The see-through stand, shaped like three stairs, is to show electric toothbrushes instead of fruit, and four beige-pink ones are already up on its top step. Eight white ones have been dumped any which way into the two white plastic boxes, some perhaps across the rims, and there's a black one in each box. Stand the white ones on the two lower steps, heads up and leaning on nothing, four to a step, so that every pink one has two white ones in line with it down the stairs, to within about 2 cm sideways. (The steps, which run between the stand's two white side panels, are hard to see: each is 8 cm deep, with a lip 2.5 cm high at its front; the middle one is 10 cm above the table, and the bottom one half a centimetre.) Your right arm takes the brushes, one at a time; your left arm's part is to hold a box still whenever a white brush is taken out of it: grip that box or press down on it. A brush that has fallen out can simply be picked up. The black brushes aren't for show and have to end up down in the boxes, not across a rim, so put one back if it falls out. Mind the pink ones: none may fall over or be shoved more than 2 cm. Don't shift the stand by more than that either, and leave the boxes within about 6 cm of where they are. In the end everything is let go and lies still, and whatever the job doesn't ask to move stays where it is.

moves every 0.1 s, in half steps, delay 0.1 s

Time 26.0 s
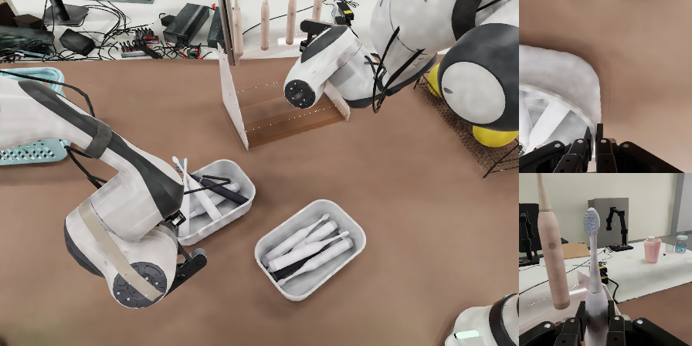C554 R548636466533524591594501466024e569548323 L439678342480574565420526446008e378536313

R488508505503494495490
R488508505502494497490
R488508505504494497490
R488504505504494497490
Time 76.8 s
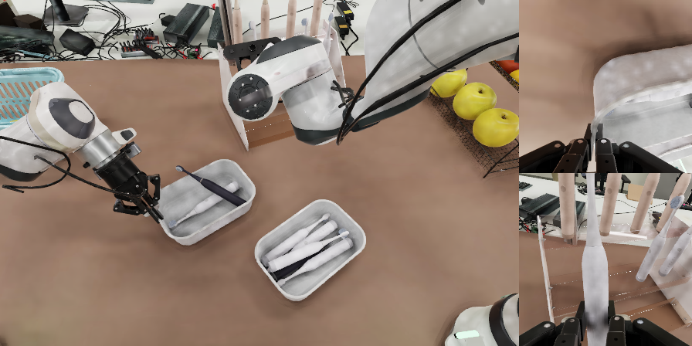C554 R501637421508557582598483503024e568535301 L438677344553574458580474554008e368532313

R515502593540512511490
R513502596543512513490
R508500585541510509490
R507504586541510509490
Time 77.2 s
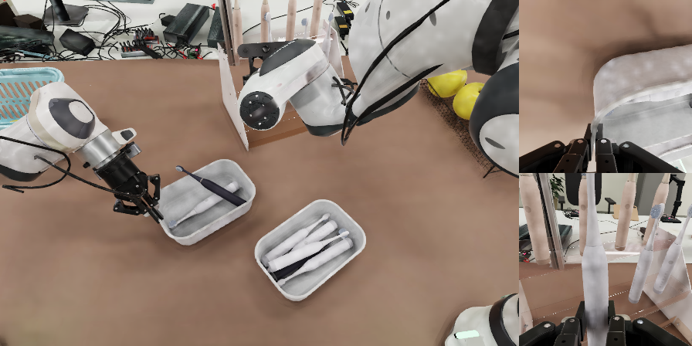C554 R507639433511544589599489493024e563541304 L438677344553574458580474554008e368532313

R503506589544510511490
R495502571536506509490
R491510570529502505490
R486512566523500504490
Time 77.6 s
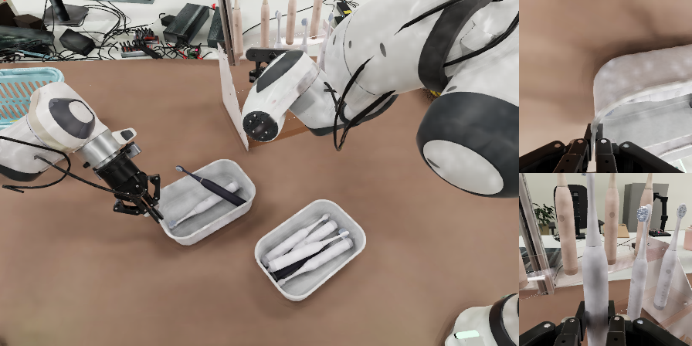C554 R511641443515531594599496486024e556548307 L438677344553574458580474554008e368532313

R486506558520500502490
R485512551516498500490
R484516541513498501490
R481518533512496500490
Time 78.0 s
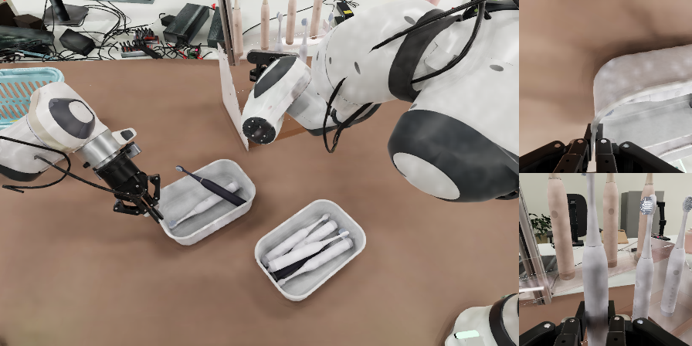C554 R511645449516527595599498484024e553554310 L438677344553574458580474554008e368532313

R482518524510496499490
R482516520510496499490
R482514515507496499490
R483512514507496499490
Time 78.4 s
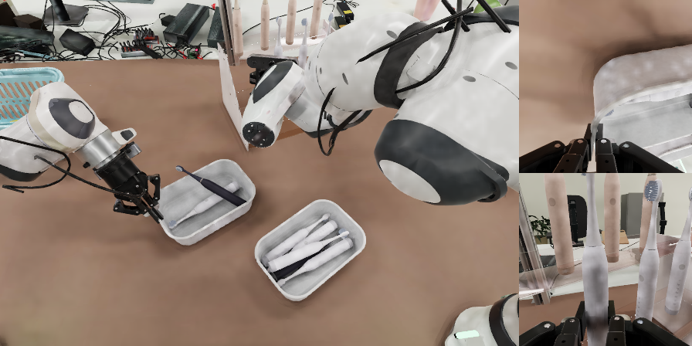C554 R511648451516525595599499484024e551558311 L438677344553574458580474554008e368532313

R485508515507496499490
R486508513507496499490
R484510512507496499490
R485506510507496499490
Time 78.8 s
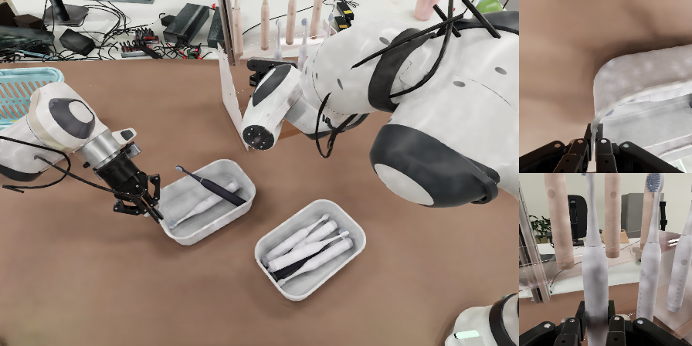C554 R511650451516525596599499484024e550560312 L438677344553574458580474554008e368532313

R485504510507496499490
R485500510507496499490
R485496510507496499490
R485494510507498499490
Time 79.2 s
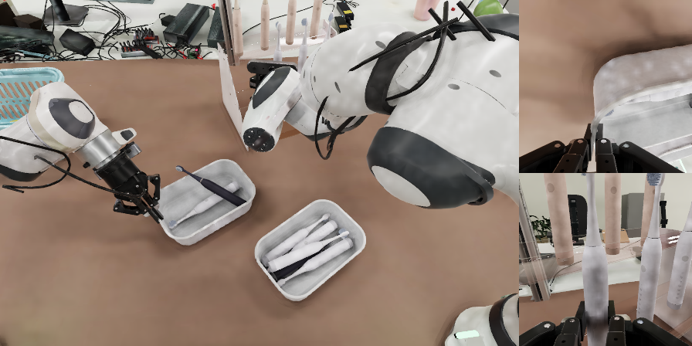C554 R511652451516525596599499484024e549561312 L438677344553574458580474554008e368532313

R485494510507498499490
R488498509
R492500507
R495502504
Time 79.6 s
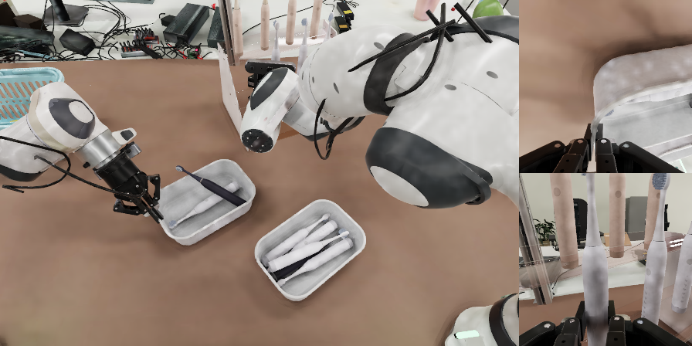C554 R509651452515522596599499485024e549562313 L438677344553574458580474554008e368532313

hold
hold
hold
hold
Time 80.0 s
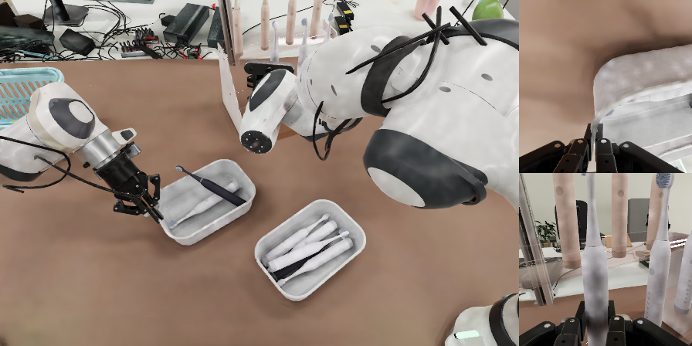C554 R509651453515522597599499485024e549563313 L438677344553574458580474554008e368532313

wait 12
R501502498
R501504498
R501506498
R503508499
R503512499
R503514499
R503516499
R504516500
R504516500
R503516502
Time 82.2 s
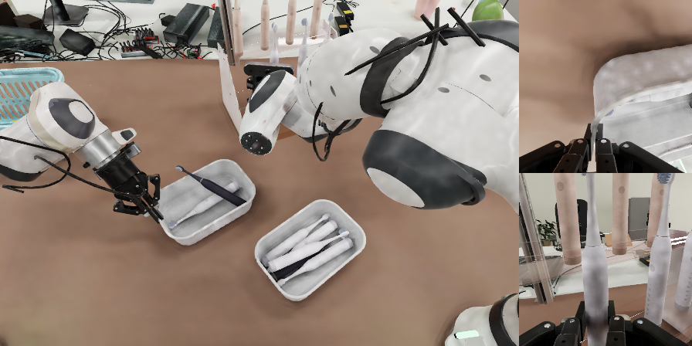C554 R509652452515522596599499485024e549563313 L438677344553574458580474554008e368532313

R503516502
R503518502
R502520501
R502522501
R502526501
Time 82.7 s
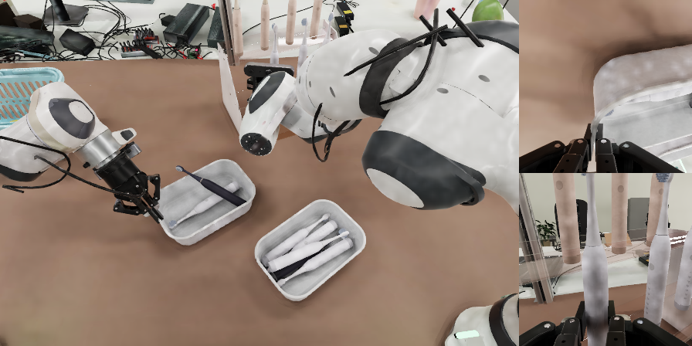C554 R509653452515522596599499485024e549563313 L438677344553574458580474554008e368532313

R500500500
hold
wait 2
R500500500500500500530
R500500500500500500530
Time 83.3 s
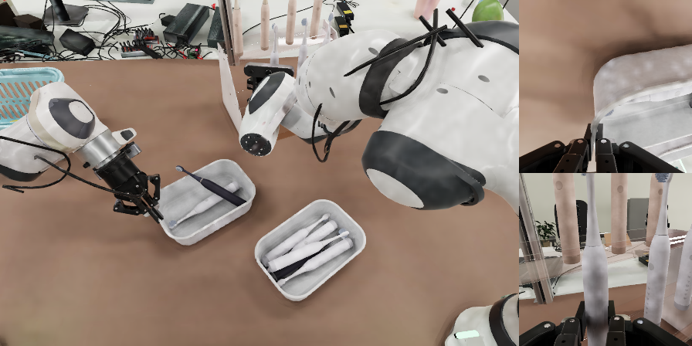C554 R509653452515521597599499485024e549563313 L438677344553574458580474554008e368532313

R500500500500500500530
R500500500500500500522
R500500500500500500512
hold
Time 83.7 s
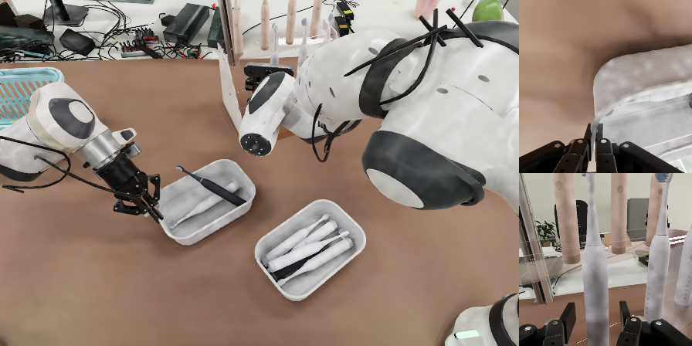C554 R509653452515521597599499485052e549563313 L438677344553574458580474554008e368532313

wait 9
R499500493
R498498487
R495496468
R493492450
R494486425
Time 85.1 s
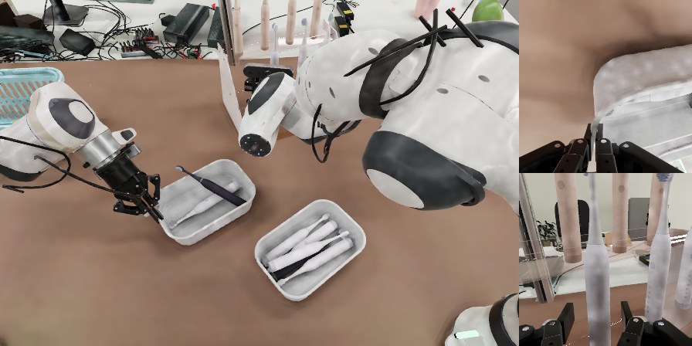C554 R508653451515522597599499485053e549563313 L438677344553574458580474554008e368532313

R495480406499500497500
R498476396493498492500
R502474394488498484500
R506476403481494473500
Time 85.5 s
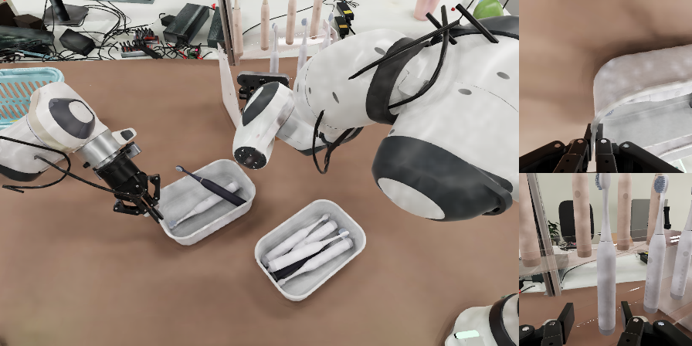C554 R504651441513522597599497487053e549558307 L438677344553574458580474554008e368532313

R508478411477492464500
R509482418472490459500
R507488422470488456500
R503494421466486454489
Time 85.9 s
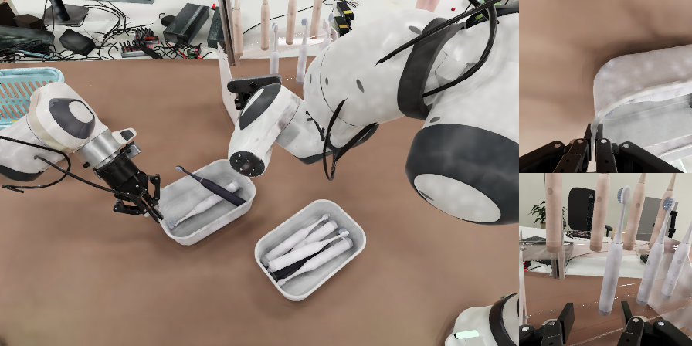C554 R502648430512528595598480493053e553550302 L438677344553574458580474554008e368532313

R496500420465484455489
R492504420465480455480
R488504418464478457489
R487506417464476457489
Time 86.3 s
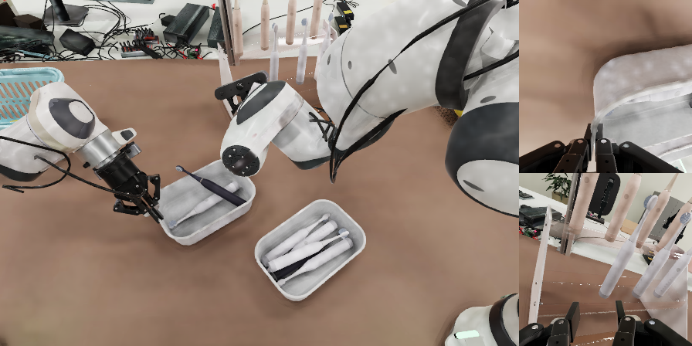C554 R499647420512538592591458506036e557543300 L438677344553574458580474554008e368532313

R485506416466476458500
R484508418466474458500
R482510417466474458500
R481512419467472461500
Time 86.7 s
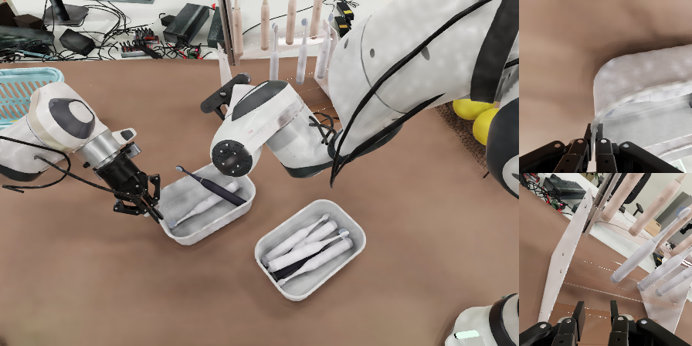C554 R495647409511549587578441523030e561539298 L438677344553574458580474554008e368532313

R480512418467470461500
R480514420466468463500
R479516422466468463500
R480516425467468465500
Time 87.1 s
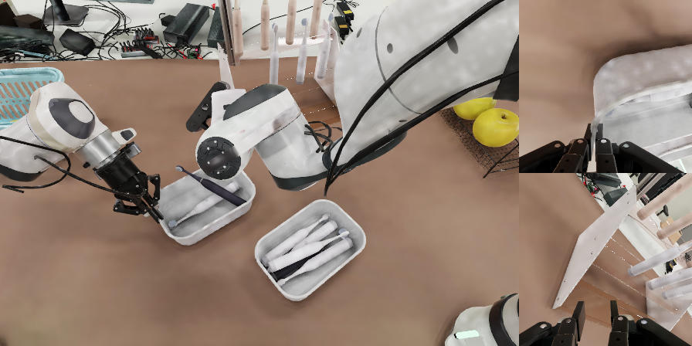C554 R489648397509558581559432543030e564537296 L438677344553574458580474554008e368532313

R479516427468466466500
R478518428467464468500
R478520428467464468500
R477520430469462469500
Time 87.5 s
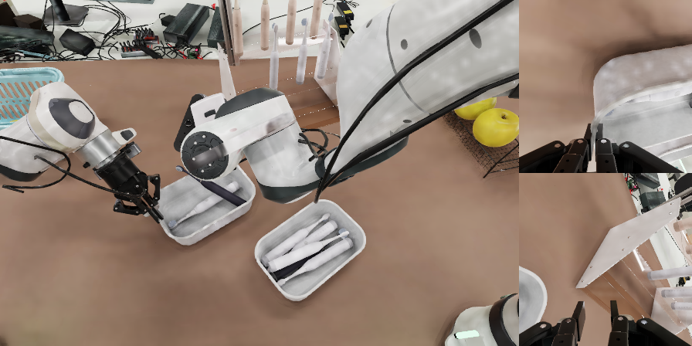C554 R484649386508568573537430561030e566535295 L438677344553574458580474554008e368532313

R476520432468462471500
R477522434470460472500
R475522438471460475500
R475522442471458475500
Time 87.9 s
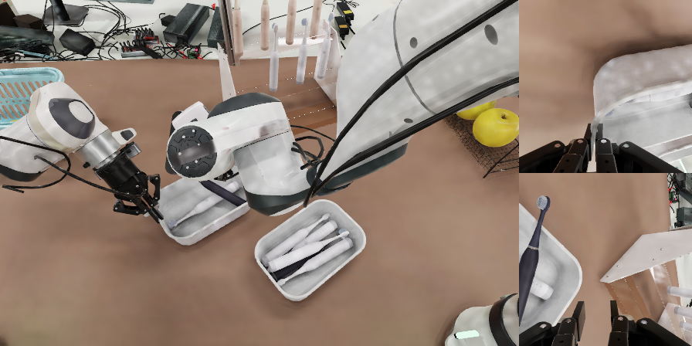C554 R480651376506576565512435575030e567534295 L438677344553574458580474554008e368532313

R474522444471458477500
R472522448471458477500
R471522449472458480500
R471522454472456480500
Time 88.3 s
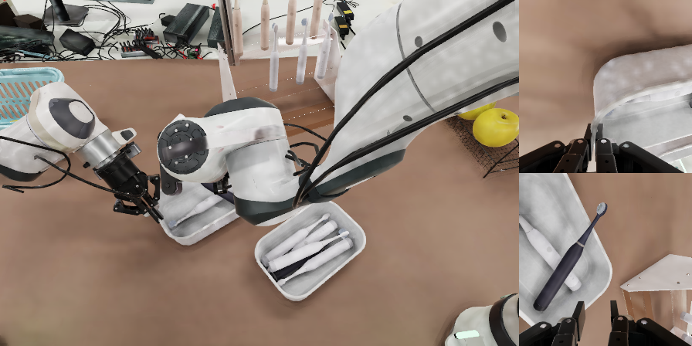C554 R476654366504583555486446583030e567534296 L438677344553574458580474554008e368532313

R471522461473458483500
R477518476481468489500
R477518483482472492500
R479520484483474493500
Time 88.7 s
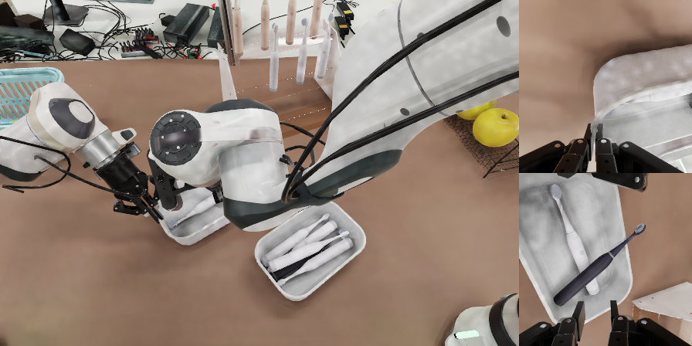C554 R473656360503588547464457583030e568534297 L438677344553574458580474554008e368532313

R479522484483474493500
R481520489486480497500
R480522491486482497500
R482524492486482497500
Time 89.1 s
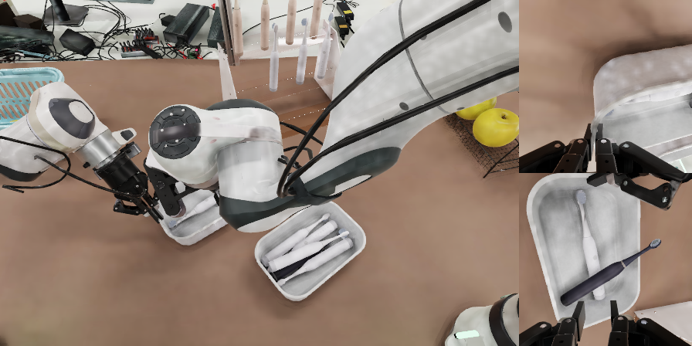C554 R472657356502591542452464580030e568534297 L438677344553574458580474554008e368532313

R480526491484480496500
R480524495487486499500
R480522498488490500500
R481522501490490501500
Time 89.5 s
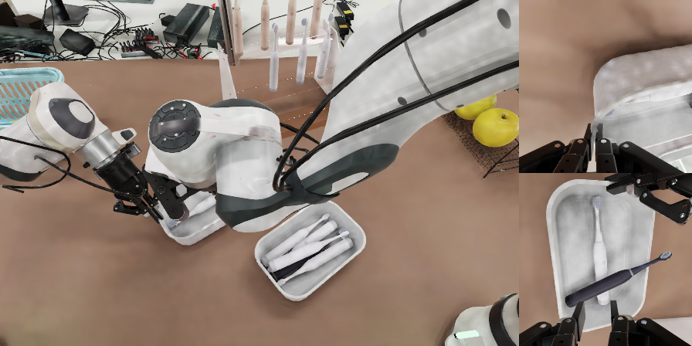C554 R472658354501593538443469576030e568534298 L438677344553574458580474554008e368532313

R481520501490494501500
R482520504492498502500
R484518505494500503500
R484518507494502503500
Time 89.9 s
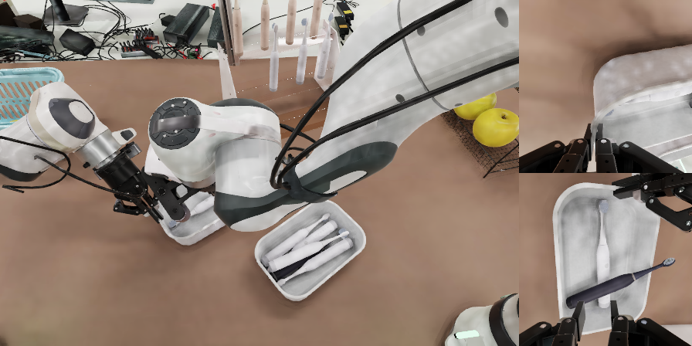C554 R471658354501593536440472574030e568534299 L438677344553574458580474554008e368532313

R485518506494502503500
R485516506495502504500
R487516507
R490512506
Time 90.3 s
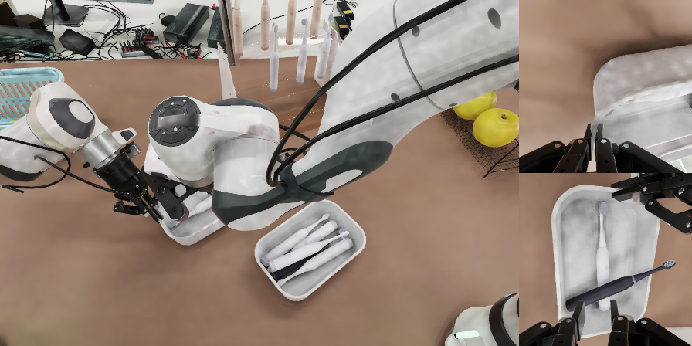C554 R470659354500594535440472575030e568535300 L438677344553574458580474554008e368532313

R495506504
hold
hold
R502496501
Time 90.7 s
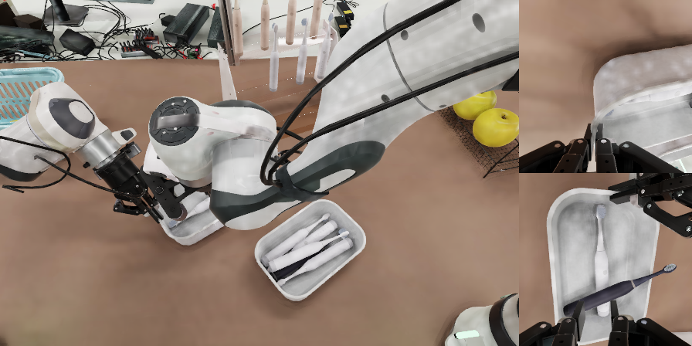C554 R469661354499594534441472576030e566536300 L438677344553574458580474554008e368532313

R503496499
R503498499
R503498499
R503498499
R504498497
R502498497
R502498497
R502498497
R503498499
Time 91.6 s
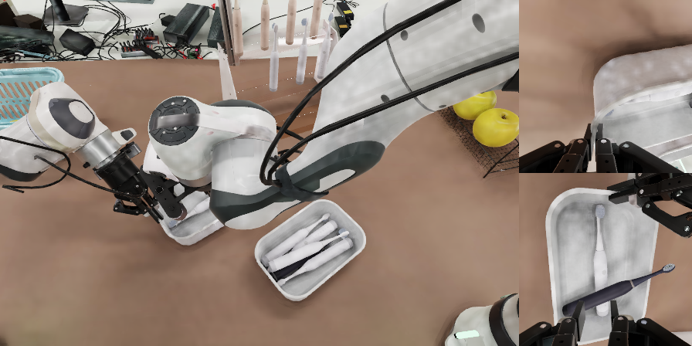C554 R469661355499594534441472575030e566536300 L438677344553574458580474554008e368532313

R504498500
R504498500
R503498499
R503498499
R504498497
R500510500
R495522502
R486548504
R476574510
R470588513
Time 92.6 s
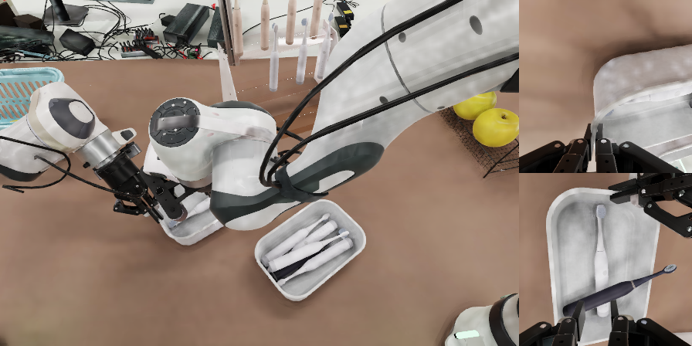C554 R469662354499594534440473575030e565537301 L438677344553574458580474554008e368532313

R465590517
R465580522
R468568525
R471560527
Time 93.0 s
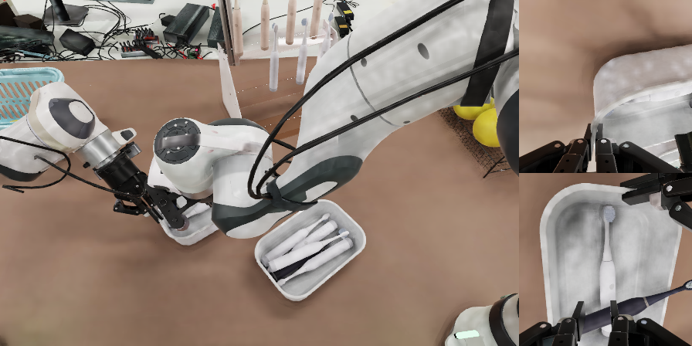C554 R468673355500595533439474575030e561542303 L438677344553574458580474554008e368532313

R475554528
R478554527
R479554525
R480550523
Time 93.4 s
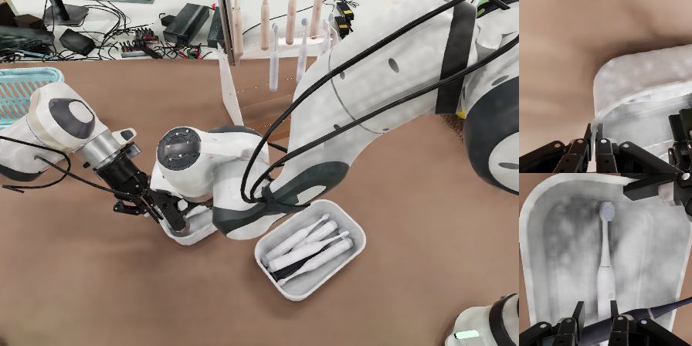C554 R467680357500594533440474575030e557546305 L438677344553574458580474554008e368532313

R480548523
R481542522
R482538520
R481532517
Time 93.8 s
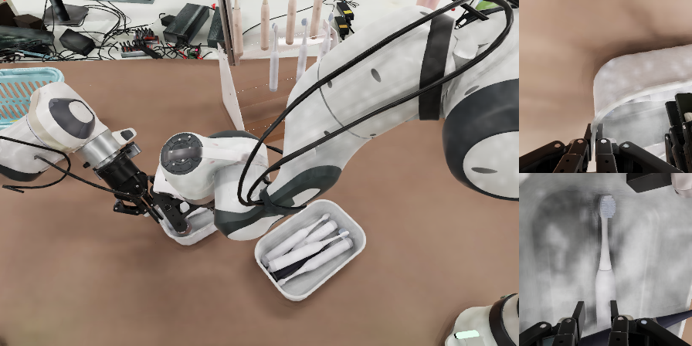C554 R467684359500594533440474575030e555549307 L438677344553574458580474554008e368532313

R483530514
R487532511
R487534511
R490534510
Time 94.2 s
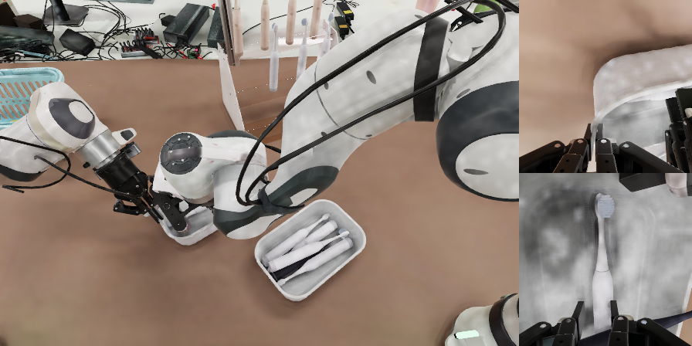C554 R466685360499594533440473575030e555550307 L438677344553574458580474554008e368532313

R491532509
R492532507
R493530505
R494530503
